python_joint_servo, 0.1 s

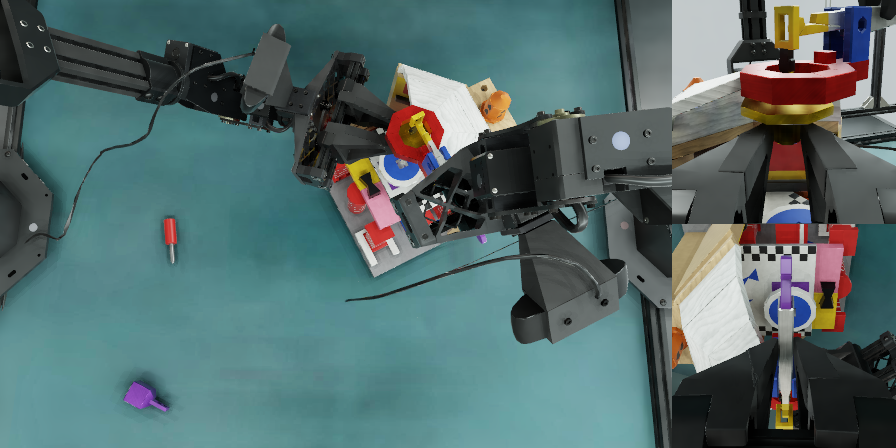R joints 8 -3 0 -11 90 -109, -12 -116 254, 16 4 -99, -43 90 -3, 8. L joints 22 29 25 38 -77 -20, 69 -71 184, -30 -92 26, -95 31 -2, 13. Camera -158 14 784, 21 -3 -98, 0 -100 3
right.servo_j([0.148, -0.055, 0.004, -0.194, 1.571, -1.903])
right.gripper.move(0.008)
left.servo_j([0.381, 0.505, 0.442, 0.669, -1.350, -0.341])
left.gripper.move(0.013)

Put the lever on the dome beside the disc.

right.servo_j([0.136, -0.049, 0.002, -0.202, 1.558, -1.916])
right.gripper.move(0.000)
left.servo_j([0.375, 0.505, 0.440, 0.671, -1.347, -0.345])
left.gripper.move(0.000)
